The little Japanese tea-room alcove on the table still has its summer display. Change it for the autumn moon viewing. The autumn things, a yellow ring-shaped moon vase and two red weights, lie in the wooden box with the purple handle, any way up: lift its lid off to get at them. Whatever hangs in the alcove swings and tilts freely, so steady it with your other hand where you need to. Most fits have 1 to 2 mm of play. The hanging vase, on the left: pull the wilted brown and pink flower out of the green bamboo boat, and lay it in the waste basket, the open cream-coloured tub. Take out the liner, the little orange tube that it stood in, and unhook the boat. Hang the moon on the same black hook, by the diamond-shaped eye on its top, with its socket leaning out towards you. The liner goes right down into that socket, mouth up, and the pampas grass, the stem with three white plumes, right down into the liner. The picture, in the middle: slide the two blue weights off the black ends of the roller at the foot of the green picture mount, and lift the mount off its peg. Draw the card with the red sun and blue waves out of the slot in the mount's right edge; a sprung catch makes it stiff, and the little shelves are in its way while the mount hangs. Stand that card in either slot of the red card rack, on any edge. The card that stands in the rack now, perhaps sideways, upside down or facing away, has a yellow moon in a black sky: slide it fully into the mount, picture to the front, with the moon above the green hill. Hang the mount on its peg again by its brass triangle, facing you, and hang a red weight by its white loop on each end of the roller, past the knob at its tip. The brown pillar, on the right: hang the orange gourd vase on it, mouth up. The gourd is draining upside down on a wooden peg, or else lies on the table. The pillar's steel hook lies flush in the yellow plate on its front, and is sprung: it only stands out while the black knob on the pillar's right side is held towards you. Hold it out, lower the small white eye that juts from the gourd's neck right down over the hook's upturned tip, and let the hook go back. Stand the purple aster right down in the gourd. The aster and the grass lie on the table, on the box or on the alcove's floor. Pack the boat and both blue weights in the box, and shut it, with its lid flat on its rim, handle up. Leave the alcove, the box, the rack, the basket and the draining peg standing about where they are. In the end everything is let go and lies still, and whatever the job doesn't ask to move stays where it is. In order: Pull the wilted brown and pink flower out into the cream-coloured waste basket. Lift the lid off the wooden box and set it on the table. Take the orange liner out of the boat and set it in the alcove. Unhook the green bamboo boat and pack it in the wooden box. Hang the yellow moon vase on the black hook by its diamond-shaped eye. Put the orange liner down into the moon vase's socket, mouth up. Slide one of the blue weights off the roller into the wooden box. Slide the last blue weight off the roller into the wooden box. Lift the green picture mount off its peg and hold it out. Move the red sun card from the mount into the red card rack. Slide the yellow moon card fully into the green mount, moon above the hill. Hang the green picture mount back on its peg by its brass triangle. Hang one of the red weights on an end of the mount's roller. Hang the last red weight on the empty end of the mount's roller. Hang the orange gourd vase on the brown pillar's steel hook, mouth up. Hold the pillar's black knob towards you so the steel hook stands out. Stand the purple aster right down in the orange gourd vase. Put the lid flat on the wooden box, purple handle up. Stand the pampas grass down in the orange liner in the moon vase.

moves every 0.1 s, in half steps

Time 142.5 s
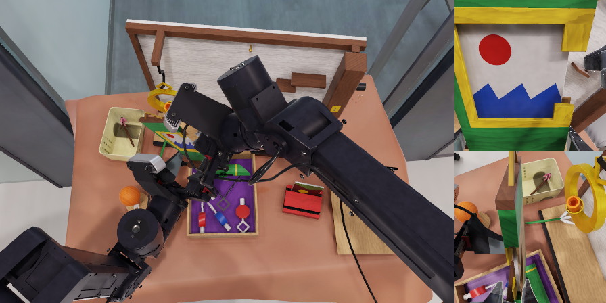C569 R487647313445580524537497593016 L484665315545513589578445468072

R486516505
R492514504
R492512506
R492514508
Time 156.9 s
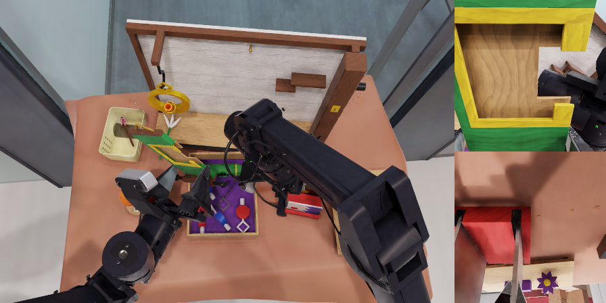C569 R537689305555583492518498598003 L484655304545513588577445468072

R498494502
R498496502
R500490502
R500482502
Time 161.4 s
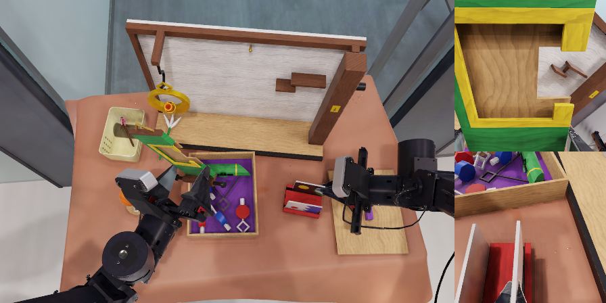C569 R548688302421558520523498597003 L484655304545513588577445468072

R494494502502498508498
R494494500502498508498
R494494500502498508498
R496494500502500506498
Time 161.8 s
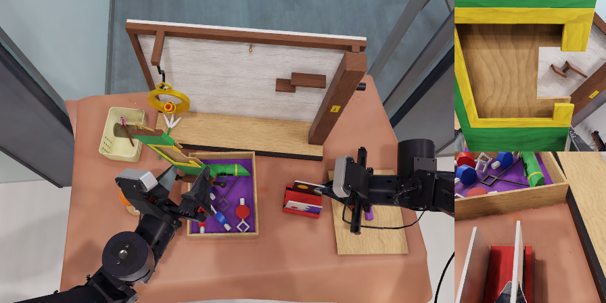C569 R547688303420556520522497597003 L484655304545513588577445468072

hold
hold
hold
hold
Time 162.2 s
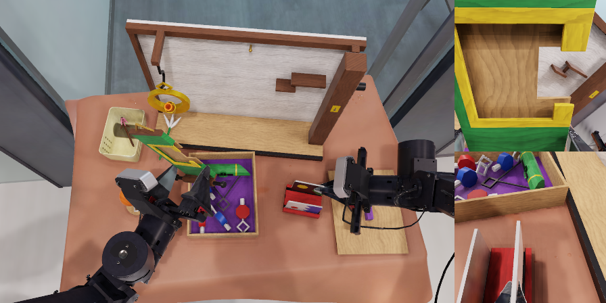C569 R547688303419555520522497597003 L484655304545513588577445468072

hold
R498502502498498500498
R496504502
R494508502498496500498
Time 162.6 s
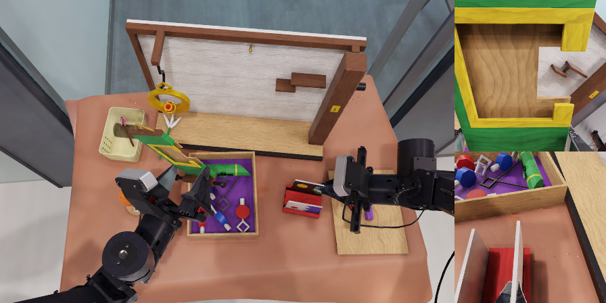C569 R547688303419555519522498598003 L484655304545513588577445468072

R494508502
R496506500
R498506500
R498508500
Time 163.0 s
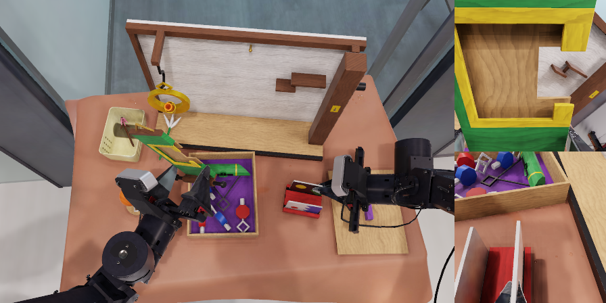C569 R547689303419556518521499598003 L484655304545513588577445468072

R498506502
R498510502
R498514500
R498514500
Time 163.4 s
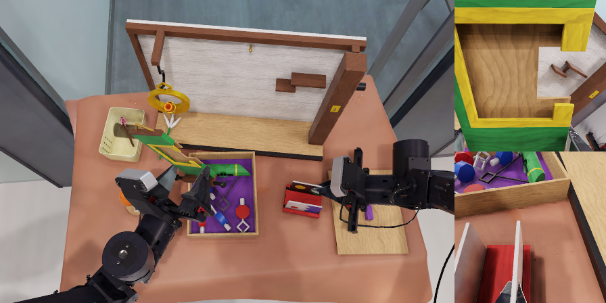C569 R546691303419555518521499598003 L484655304545513588577445468072

R498508500
hold
hold
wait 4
R500502498498498500514
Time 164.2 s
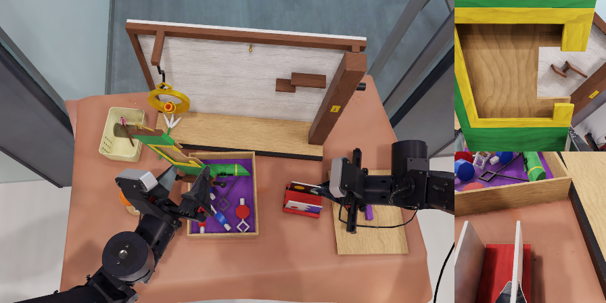C569 R546692303419555518521499598004 L484655304545513588577445468072

R502502500498498500512
R502500498500500500508
hold
hold
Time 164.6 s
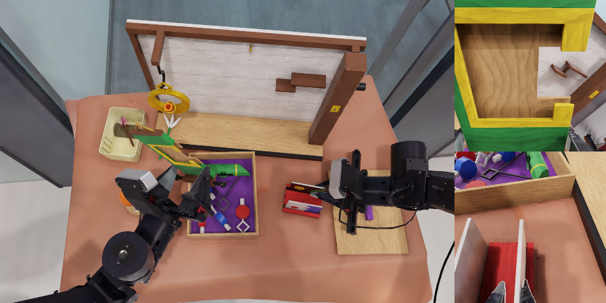C569 R546693303419555517520499598013 L484655304545513588577445468072

R500496504
R518486499
R538476494
R532474494497500486500
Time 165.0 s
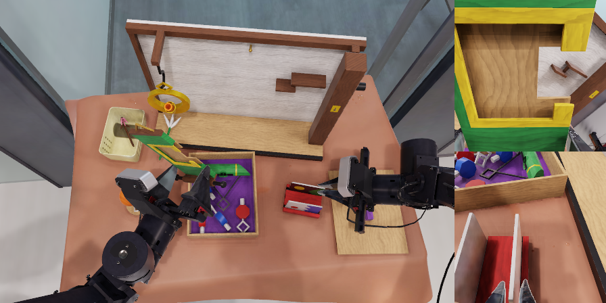C569 R550689303419556518521498598013 L484655304545513588577445468072

R512476493491500472500
R498482496490500461500
R496488496488502457500
R494490498488504457500
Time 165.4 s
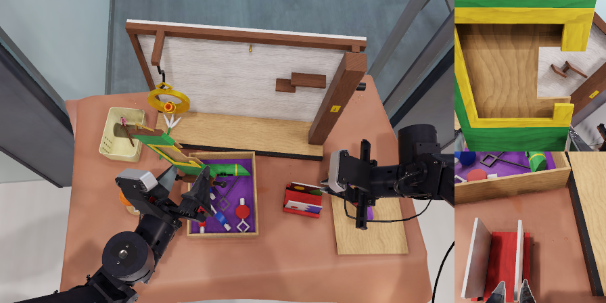C569 R549684303433573515519497598013 L484655304545513588577445468072

R494490500488504457500
R496490500490506457500
R496490500490506457500
R496488500490506457500
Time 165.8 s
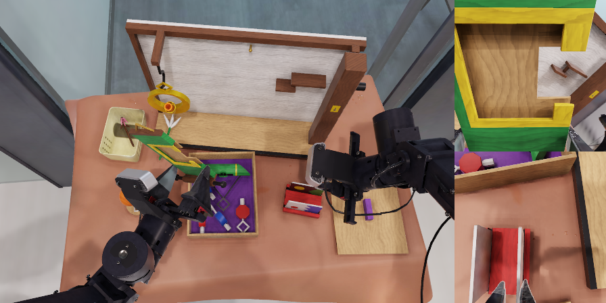C569 R545680304454588511518497598013 L484655304545513588577445468072

R496488500490506457500
R494490500490506457500
R494494502490506457500
R500502498494506470500
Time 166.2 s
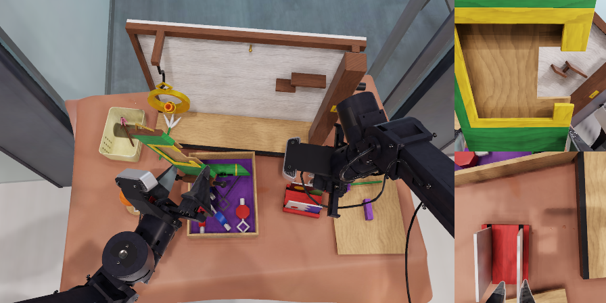C569 R541677304476597508518497598013 L484655304545513588577445468072

R506512498493506472500
R506516500494506470500
R502514502495504472500
R506514498495504472500
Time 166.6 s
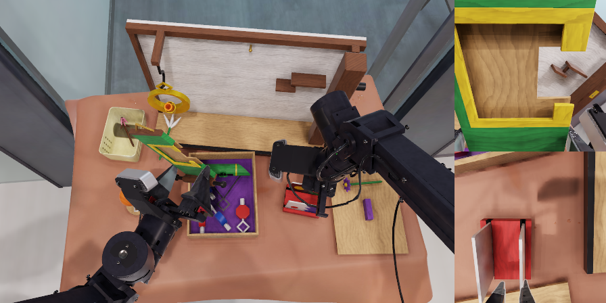C569 R540679304491599505519497598013 L484655304545513588577445468072

R510516501495504472500
R510520501495504472500
R510514501497502478500
R512508501499502486500
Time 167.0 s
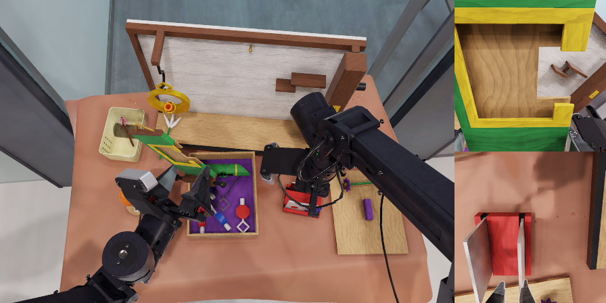C569 R539681304503600502519497598013 L484655304545513588577445468072

R512502503500502492500
R510502503500502494500
R508502502500502494500
R510504501500502494500
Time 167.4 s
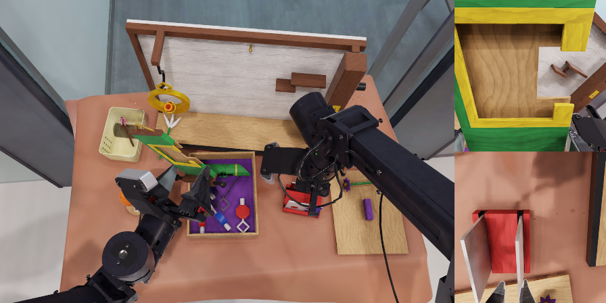C569 R540681305505600502520497598013 L484655304545513588577445468072

R506502500
hold
hold
hold
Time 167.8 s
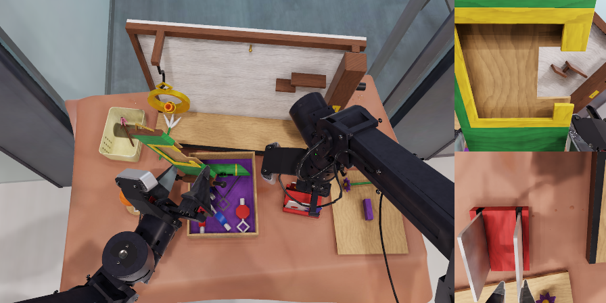C569 R540681305506600502520496598013 L484655304545513588577445468072

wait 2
R500512500
R502524500
R502530500500498500500
R500526502
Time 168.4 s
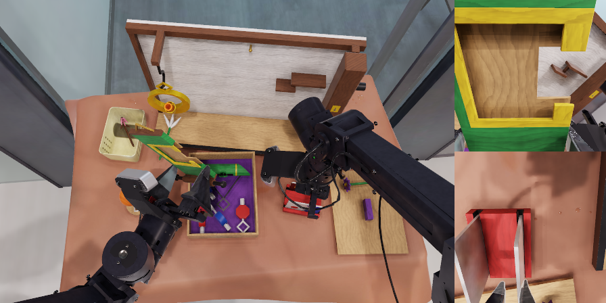C569 R541685304507600502520497598013 L484655304545513588577445468072

R500518504
R500514504
R500510502
R500508502
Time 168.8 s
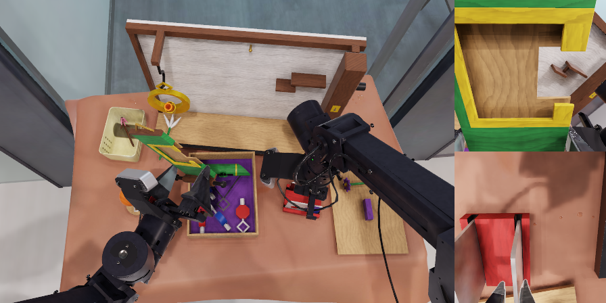C569 R540687304506600502520497598013 L484655304545513588577445468072

R500504502500498500486
R502502502500498500486
hold
hold
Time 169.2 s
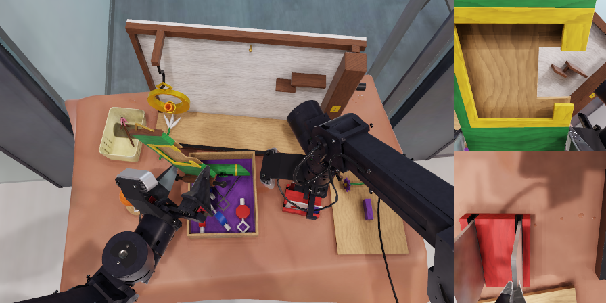C569 R540688304506600502519497598003 L484655304545513588577445468072

hold
hold
R500492500
R500484500
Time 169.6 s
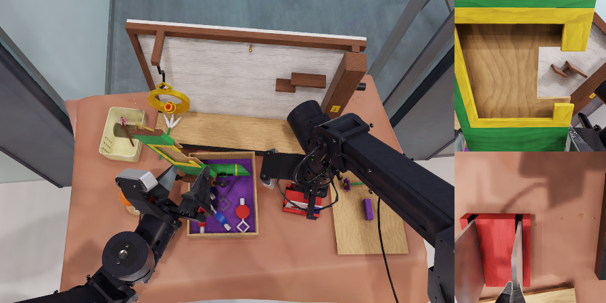C569 R540688304506600502519497598003 L484655304545513588577445468072

R500470500
R500456500
R500466498
R500484496
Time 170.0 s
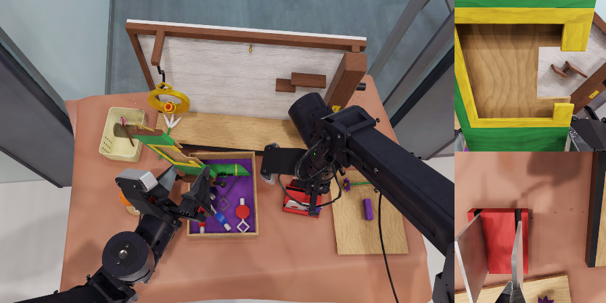C569 R540682305506600502519496598003 L484655304545513588577445468072

R502494496
R502496498
R500496498
R500496498
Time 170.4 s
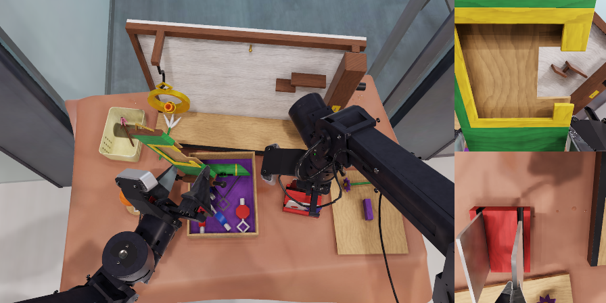C569 R540682305507600502519497598003 L484655304545513588577445468072

R500496500
hold
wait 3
R486470497503502512498
R472442493507502524498
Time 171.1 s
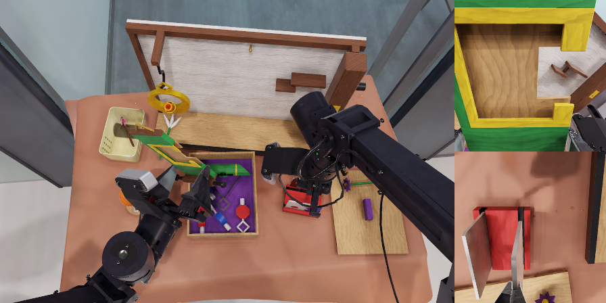C569 R540681304505600503519497598003 L484655304545513588577445468072

R455422488508504534498
R447422485508504538498
R443424485506506538498
R437422485506504540498
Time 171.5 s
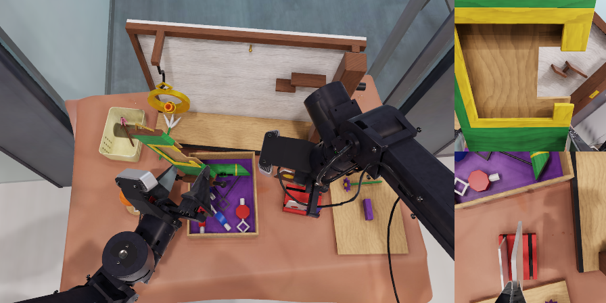C569 R532663302481598510523494597003 L484655304545513588577445468072

R435422485508504540498
R435420487508506540498
R432420489510506541498
R432420489508504540498
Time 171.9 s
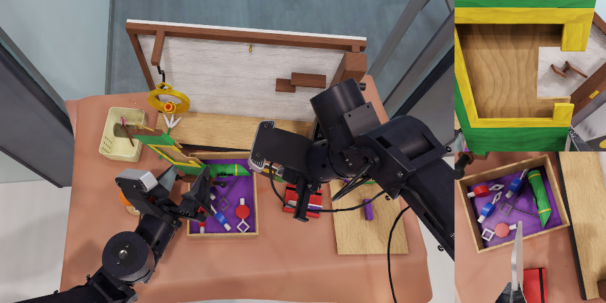C569 R523650299462591517528494596003 L484655304545513588577445468072

R432420491510504543498
R432420491508504542498
R426422492510504543498
R420426492510504543498
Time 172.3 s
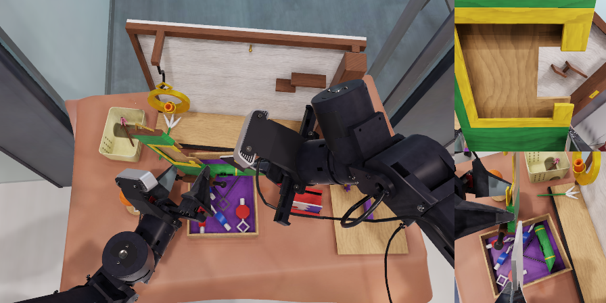C569 R510635297439575525532495595003 L484655304545513588577445468072

R432452499506504534498
R448474505505502526498
R460488508503502518498
R466488506503500516498
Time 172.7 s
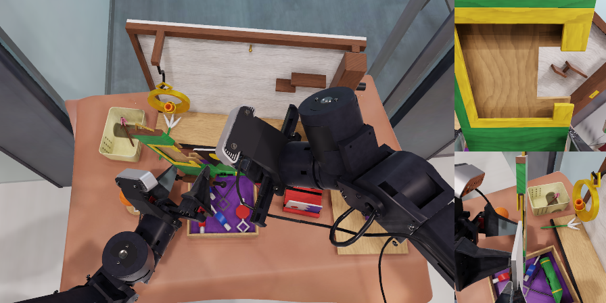C569 R502630297430566528535497594003 L484655304545513588577445468072

R470490506503500514498
R478494505501500510498
R480500505502500506498
R482504507
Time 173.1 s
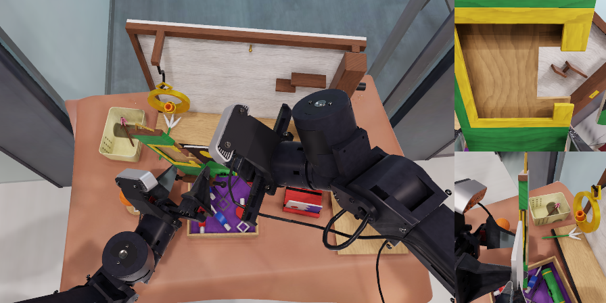C569 R499630297428563529535498593003 L484655304545513588577445468072

R484506507
R488504507
R490504507
R488504507
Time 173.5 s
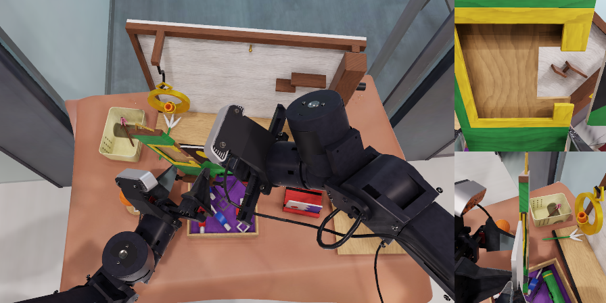C569 R497631298428563529535498593003 L484655304545513588577445468072

R488504507
R490502505
R494500506
R494500506
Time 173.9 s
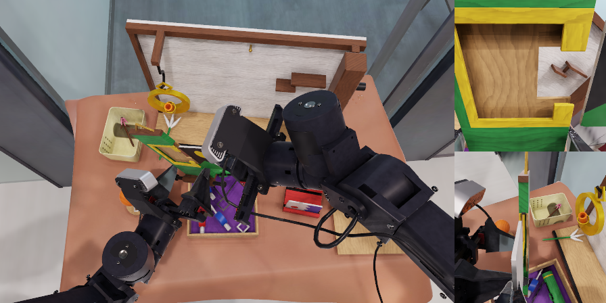C569 R497632298428563529535498593003 L484655304545513588577445468072

R494500506
R494500506
R496500504
hold
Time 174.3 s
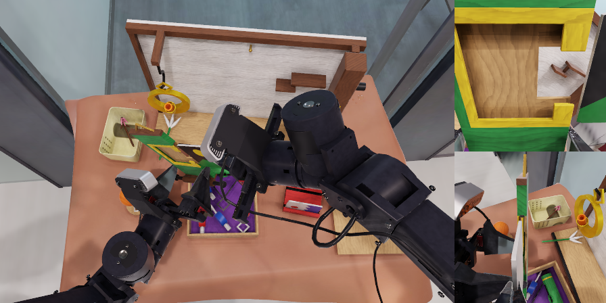C569 R496632298427562529536497593003 L484655304545513588577445468072

hold
hold
R498500500
R498500498498502500498
R496502500
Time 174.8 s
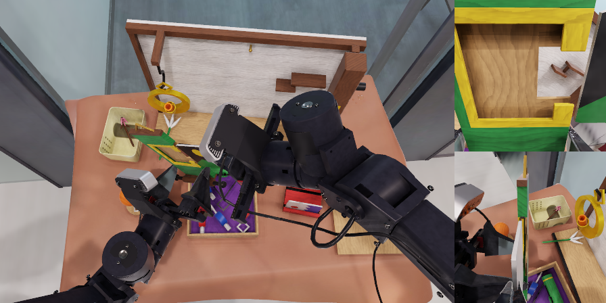C569 R496632298427562529536498593003 L484655304545513588578445468072

R496504502
R496504502
R496502502
R494502504
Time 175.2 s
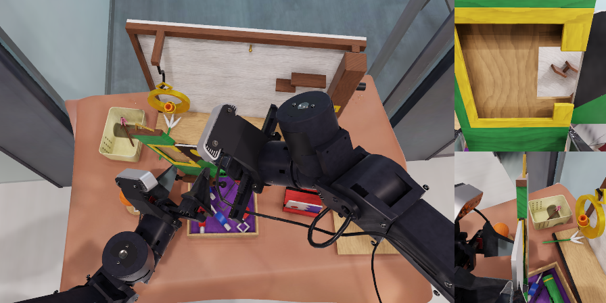C569 R495632299427562530536498593003 L484655304545513588578445468072

R494504506
R494502504
R496500502
R494500500
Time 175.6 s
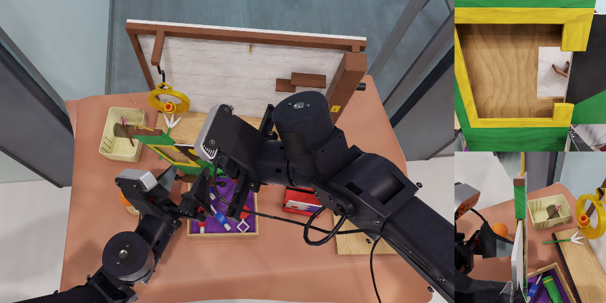C569 R494633299428562530536498593003 L483655304545513588578445469072

R494502500
R492504502
R488506501
R490506501 L504500498
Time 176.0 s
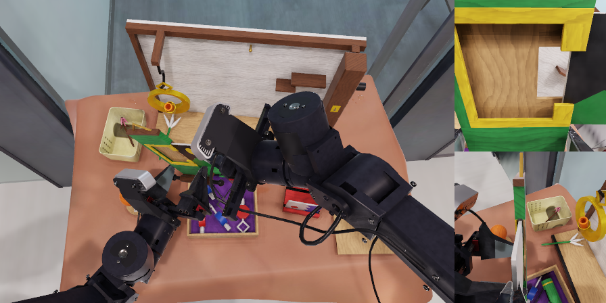C569 R493634300427562530537498593003 L482656305543514589579446471072

R490506501 L508496496
R488508503 L510494497
R488506503 L510494497502506500490
R492502502 L508494498
